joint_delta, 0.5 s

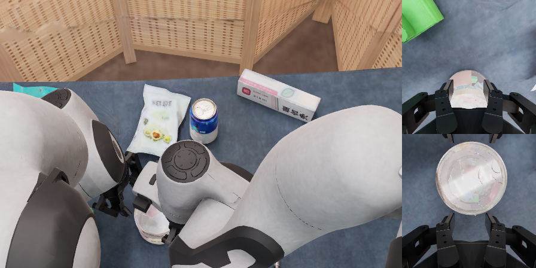R joints 12 2 41 -158 -3 162 -51, 236 75 81, 2 4 -100, 88 -47 0, 46. L joints 10 -7 -17 -166 -36 148 -82, 295 183 77, -15 -26 -95, 88 -47 -1, 46. Camera -51 50 1017, 47 -2 -88, -4 -100 0

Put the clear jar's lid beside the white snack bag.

R500509496518482491512501 L493487495495490495494500
